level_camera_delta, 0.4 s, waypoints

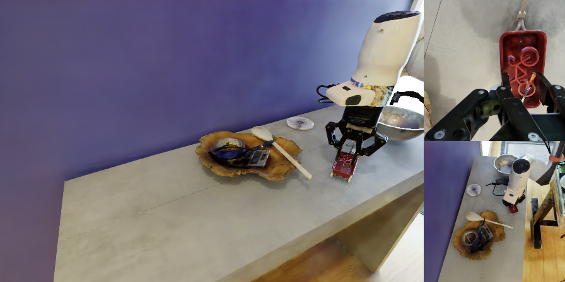R 357 376 493, 0 100 0, 77 0 -63, 33. Camera 436, -1 54 84, 100 2 0

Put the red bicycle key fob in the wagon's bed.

R501498499500500500512
